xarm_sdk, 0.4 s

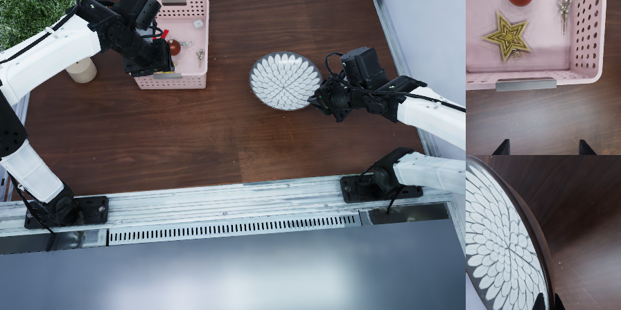R 222 -244 94, 45 47 -76, -55 -53 -65, 4. L 306 134 161, 27 -26 -93, -8 -97 25, 53. Camera -231 -8 843, 39 -2 -92, -8 -100 -1
right.set_servo_cartesian([221.5, -243.6, 94.2, -139.5, 1.1, -45.1])
right.set_gripper_position(32)
left.set_servo_cartesian([306.0, 134.4, 160.6, 165.2, -16.1, -0.4])
left.set_gripper_position(481)

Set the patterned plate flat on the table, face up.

right.set_servo_cartesian([244.0, -303.2, 83.5, -140.9, 1.4, -44.1])
right.set_gripper_position(0)
left.set_servo_cartesian([361.0, 137.6, 138.2, 180.0, -20.9, -7.2])
left.set_gripper_position(589)
